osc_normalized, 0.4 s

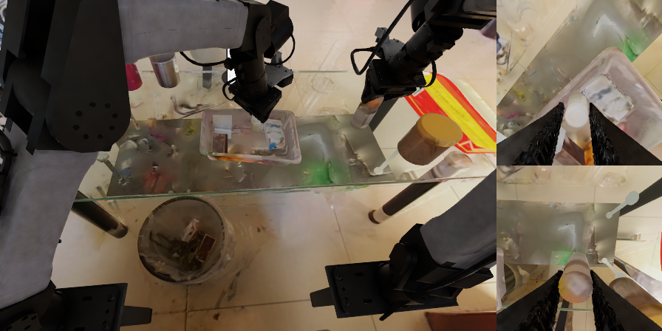R 383 -355 101, 27 2 -96, 2 -100 -2, 39. L 386 -86 55, 18 -21 -96, -76 -65 0, 37. Camera -23 -9 458, 54 -8 -84, -8 -100 4

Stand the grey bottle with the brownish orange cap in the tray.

[-0.233, 0.581, 0.180, -0.003, -0.016, 0.414, 0.39, 0.010, 0.225, 0.175, 0.004, -0.011, 0.073, 0.20]
